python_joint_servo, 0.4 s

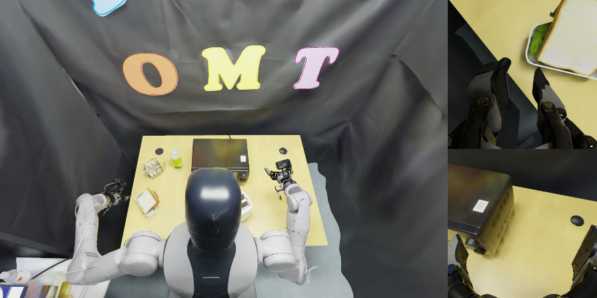R joints -94 -64 119 -128 -45 -18 50, 453 -341 332, 93 26 -27, 28 -96 1, 121. L joints 102 -33 -107 -82 43 -54 -33, 370 501 129, 50 -39 -78, -62 -79 0, 22. Camera -131 -19 1418, 53 -4 -84, -3 -100 3
right.servo_j([-1.643, -1.123, 2.069, -2.235, -0.787, -0.320, 0.870])
right.gripper.move(0.121)
left.servo_j([1.777, -0.571, -1.874, -1.428, 0.743, -0.950, -0.571])
left.gripper.move(0.022)

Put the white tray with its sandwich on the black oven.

left.servo_j([1.787, -0.474, -1.782, -1.407, 0.717, -0.905, -0.492])
left.gripper.move(0.021)
